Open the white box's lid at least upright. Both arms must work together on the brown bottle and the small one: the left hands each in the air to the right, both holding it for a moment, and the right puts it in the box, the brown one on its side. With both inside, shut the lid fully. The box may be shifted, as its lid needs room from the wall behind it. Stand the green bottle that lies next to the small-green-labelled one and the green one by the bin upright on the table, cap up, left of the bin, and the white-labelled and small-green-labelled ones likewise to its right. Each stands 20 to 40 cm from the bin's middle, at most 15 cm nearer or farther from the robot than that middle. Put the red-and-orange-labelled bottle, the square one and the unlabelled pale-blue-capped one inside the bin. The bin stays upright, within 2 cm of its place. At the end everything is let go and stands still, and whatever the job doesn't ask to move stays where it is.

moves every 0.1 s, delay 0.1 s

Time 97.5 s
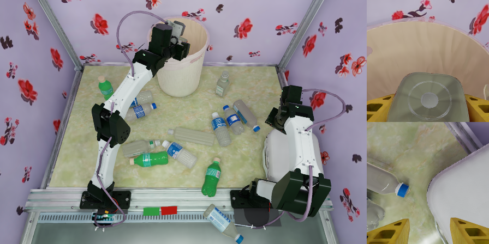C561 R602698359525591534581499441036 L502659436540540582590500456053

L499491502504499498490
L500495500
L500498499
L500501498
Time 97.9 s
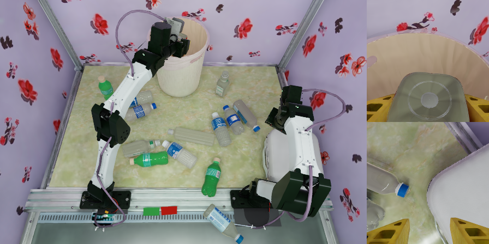C561 R602698359525591534581499441036 L502656437540535585591499457053

L500503497
L500502497
L499499497
L499496497
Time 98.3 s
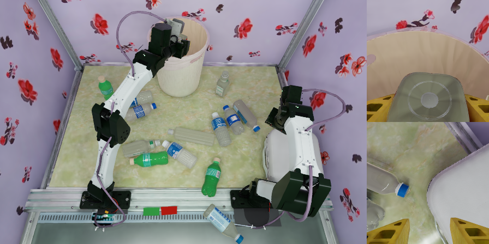C561 R602698359525591534581499441036 L502658437540536584591499457053

L499496497
L499495497
L499495497
L499494497
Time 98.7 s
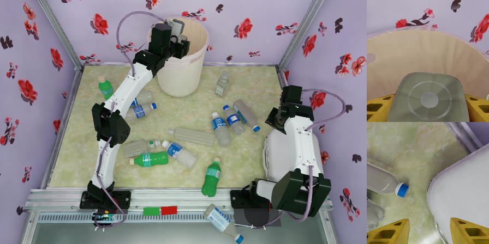C561 R602698359525591534581499441036 L502658437540537584591499457053

L500495497
L500497498
hold
hold
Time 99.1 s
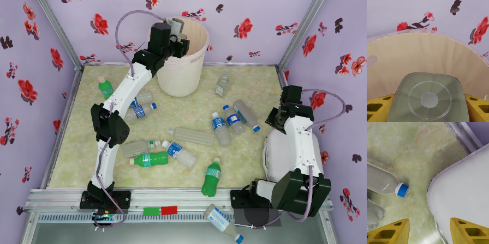C561 R602698359525591534581499441036 L502657437540536585591499457053

L501502500
L501502500
L501502500499500501537
L501502500499500501537
L501502500499500501523
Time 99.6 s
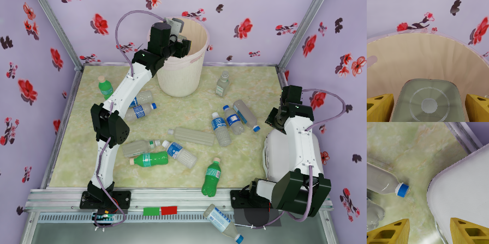C561 R602698359525591534581499441036 L502657437540536584591499457077

hold
hold
hold
L501502501
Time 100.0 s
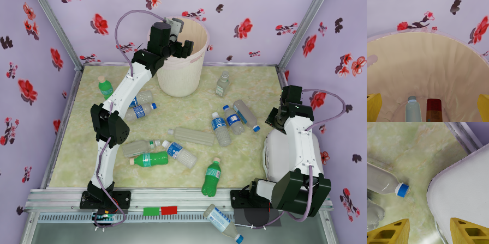C561 R602698359525591534581499441036 L502656436540536584591499457088

L501505502
L500507502
L500507501
L497500493497500501500
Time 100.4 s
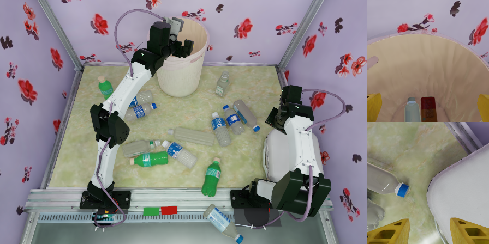C561 R602698359525591534581499441036 L502655436540536584591499457088

L493493485496500502500
L487486471492498501500
L482474458490497499500
L475477438480491492500
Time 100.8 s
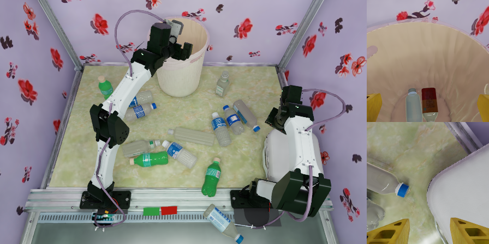C561 R602698359525591534581499441036 L500658433538543582591500458088

L472487423470486486500
L479512422461482479500
L486540428454480474500
L492567440449478473500
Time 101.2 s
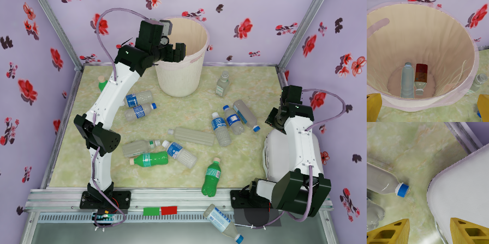C561 R602698359525591534581499441036 L492650414535556575593479471088

L498580448446476472500
L500576451447473472500
L500567451449471472500
L499559449452468473500
